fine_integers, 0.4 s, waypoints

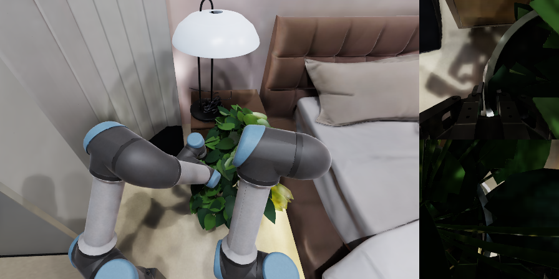R 567 -256 242, 10 11 -99, -6 -99 -12, 13. L 585 -20 242, 26 -11 -96, -7 -99 10, 13. Camera -105 -23 1187, 68 -3 -73, -4 -100 0
56716,-25642,24236,-30227,965,-1427,1286,58462,-1954,24238,30068,-787,3964,1299

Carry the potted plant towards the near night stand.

55260,-36952,23421,-29986,5017,-1658,0,62881,-14307,23252,29487,-4635,3588,0
